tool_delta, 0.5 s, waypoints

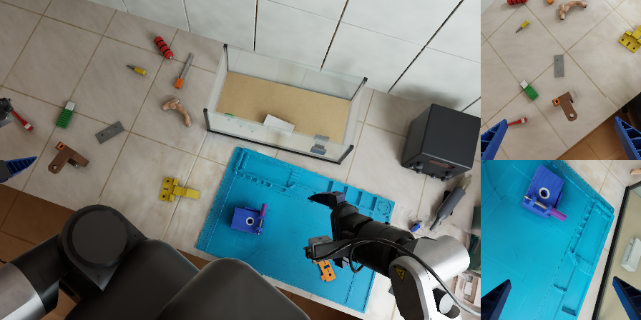R 170 914 118, -49 79 36, -14 -48 87, 97. L -418 715 248, 30 88 38, 52 19 -84, 102. Camera 1055, 0 96 27, 100 0 0

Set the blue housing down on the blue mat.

R604531585525511443499 L500500500500500500500
